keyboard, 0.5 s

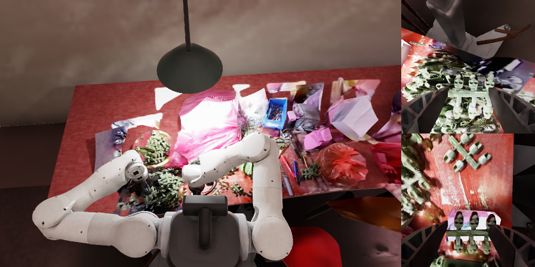R -42 1208 345, 0 100 0, 4 0 -100, 55. L -257 1131 314, 12 97 -22, -88 1 -47, 55. Camera 1258, -1 87 49, 100 1 0

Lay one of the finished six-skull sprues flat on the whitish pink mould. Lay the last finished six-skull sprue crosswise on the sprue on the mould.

R> d1 f4 s2 z21 L> x11
